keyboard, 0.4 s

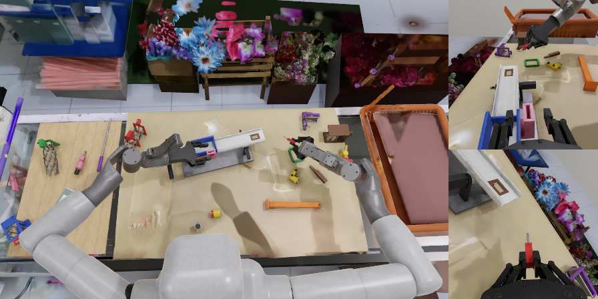R 255 1023 479, -61 44 65, 43 -50 75, 10. L -69 973 417, 93 27 24, 25 0 -97, 44. Camera 1125, -1 92 40, 100 1 0

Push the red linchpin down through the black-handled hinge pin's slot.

R> a105 r20 w31 i15 q28 l23 x10
